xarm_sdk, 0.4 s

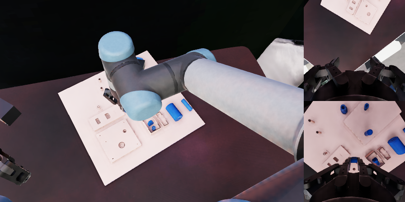R 510 -5 79, 0 0 -100, -42 -91 0, 19. L 328 248 289, -3 0 -100, -68 -74 2, 85. Camera 154 2 753, 47 -11 -88, -23 -97 0
right.set_servo_cartesian([510.2, -4.8, 78.6, -179.9, -0.2, -24.7])
right.set_gripper_position(186)
left.set_servo_cartesian([327.7, 248.0, 289.0, 179.1, 1.3, -42.6])
left.set_gripper_position(849)

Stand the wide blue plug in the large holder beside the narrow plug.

right.set_servo_cartesian([490.8, -44.9, 81.8, -179.8, 0.0, 3.7])
right.set_gripper_position(3)
left.set_servo_cartesian([327.6, 248.1, 288.9, 179.1, 1.4, -42.6])
